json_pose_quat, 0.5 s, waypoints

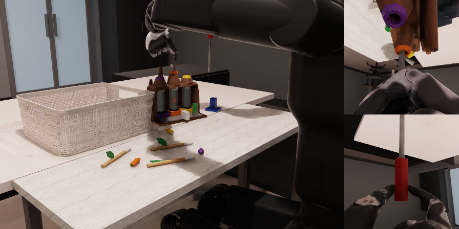R 529 -198 328, 48 -62 -61, 79 61 0, 17, tips 6 97 169, 8 139 178, -12 101 122, -23 102 122, -37 101 124. L 602 -92 218, -29 -67 -68, 92 -39 0, 9, tips 29 115 161, 30 151 165, 30 111 106, 50 114 101, 65 118 97. Camera -250 746 357, 69 -67 -28, -70 -72 0
{"right": {"position": [0.529, -0.198, 0.328], "rotation": [0.394, 0.395, 0.807, -0.192], "gripper": 0.017, "thumb": [0.006, 0.097, 0.169], "index": [0.008, 0.139, 0.178], "middle": [-0.012, 0.101, 0.122], "ring": [-0.023, 0.102, 0.122], "little": [-0.037, 0.101, 0.124]}, "left": {"position": [0.602, -0.092, 0.218], "rotation": [0.218, 0.764, 0.509, -0.332], "gripper": 0.009, "thumb": [0.029, 0.115, 0.161], "index": [0.030, 0.151, 0.165], "middle": [0.030, 0.111, 0.106], "ring": [0.050, 0.114, 0.101], "little": [0.065, 0.118, 0.097]}}

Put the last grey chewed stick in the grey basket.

{"right": {"gripper": 0.000, "index": [0.008, 0.138, 0.178]}, "left": {"position": [0.603, -0.091, 0.300], "rotation": [0.227, 0.760, 0.510, -0.334], "gripper": 0.000}}
